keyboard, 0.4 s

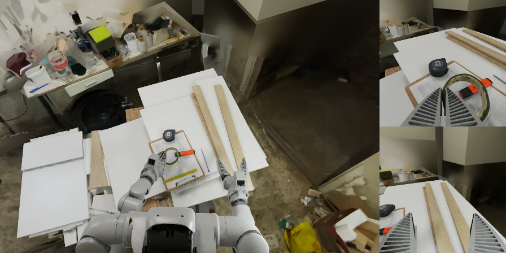R 212 1058 440, -1 34 94, 100 2 1, 119. L -131 1176 522, 23 55 80, 96 0 -28, 6. Camera 1257, 1 86 51, 100 -1 0

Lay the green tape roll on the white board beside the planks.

L> d8 r4 w24 i2 l1 x6
